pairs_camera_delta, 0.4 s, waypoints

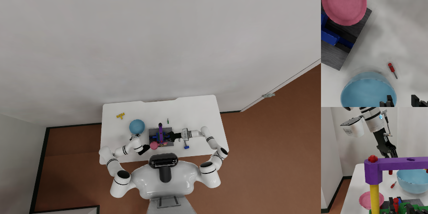R 52 262 1232, -92 20 32, -8 -93 36, 24. L -225 255 1238, -24 0 97, -81 55 -20, 38. Camera 1396, -1 -36 -93

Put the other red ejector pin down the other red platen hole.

R: position x=+0 y=+0 z=+0 grip=+1 | L: position x=-1 y=+39 z=+107 rotation rx=-0.1 ry=-0.1 rz=+0.0 grip=+1
